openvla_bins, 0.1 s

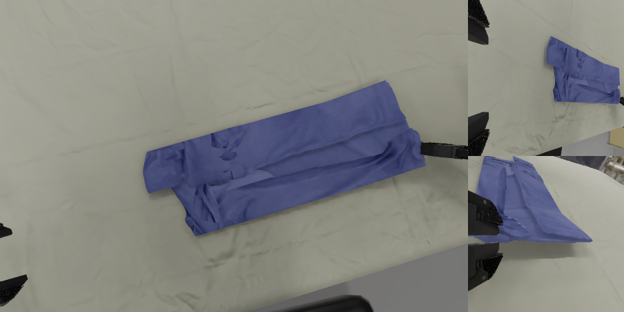R 431 -17 1041, -77 -13 62, 63 -3 78, 9. L -395 182 880, 72 -15 68, 42 87 -25, 82. Camera 1049, 0 -27 -96

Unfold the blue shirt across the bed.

128 128 128 128 128 128 0 128 128 128 128 128 128 255
